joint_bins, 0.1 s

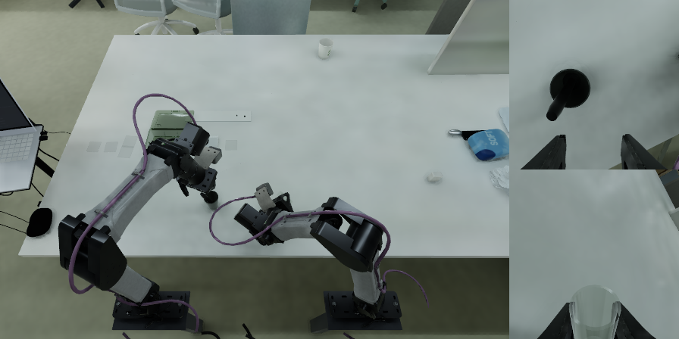R joints 57 114 57 -14 66 14, 322 -92 75, 84 -38 -38, 5 -65 76, 21. L joints -25 92 82 -64 6 -2, 308 146 194, 21 -22 -95, -42 -90 11, 31. Camera -106 4 940, 53 0 -85, 0 -100 0

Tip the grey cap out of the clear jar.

128 128 127 130 128 167 31 134 130 125 129 132 133 84
